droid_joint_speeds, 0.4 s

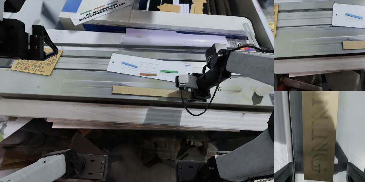R joints -3 105 61 -47 -15 -92, 306 -201 17, -1 26 -97, 100 -2 -1, 64. L joints 12 76 99 -85 7 12, 269 270 323, 49 -2 -87, -3 -100 1, 98. Camera 57 3 565, 42 4 -91, 5 -100 -3

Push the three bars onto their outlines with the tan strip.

[0.00, 0.00, -0.01, 0.00, 0.01, -0.04, 0.36, 0.00, 0.00, 0.00, 0.00, 0.00, 0.00, 0.00]
